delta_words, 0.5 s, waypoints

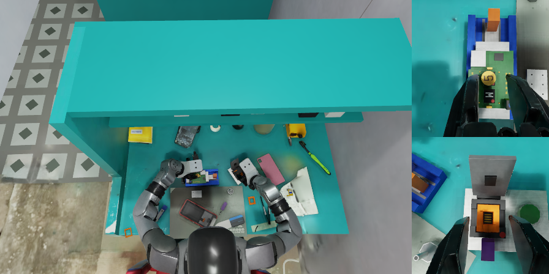R 166 1116 313, -36 78 52, 82 0 57, 37. L -26 1112 305, 57 82 4, 6 1 -100, 25. Camera 1188, 1 92 39, 100 -1 0

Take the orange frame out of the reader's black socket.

R left 1 down 8 away 6 tipnear 4 cw 2 tipright 2 open 1 L right 0 tipaway 0 close 1
